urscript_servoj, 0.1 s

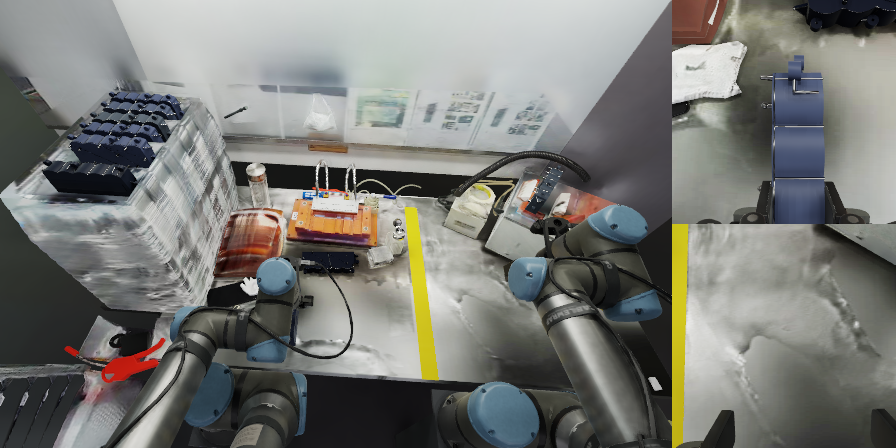R joints -90 -58 -130 -71 91 -1, 311 -440 234, 21 0 -98, 0 -100 0, 88. L joints -90 -51 -153 -52 91 -2, 252 178 105, 25 1 -97, 4 -100 0, 34. Camera -125 52 947, 63 1 -77, 6 -100 3
servoj([-1.5762, -1.0162, -2.2734, -1.2412, 1.5834, -0.0113]) # right
rq_move(0) # right
servoj([-1.5687, -0.8983, -2.6762, -0.9060, 1.5955, -0.0376]) # left
rq_move(155) # left

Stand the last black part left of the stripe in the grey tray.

servoj([-1.5659, -0.8090, -2.5076, -1.1566, 1.6033, -0.0695]) # left
rq_move(254) # left
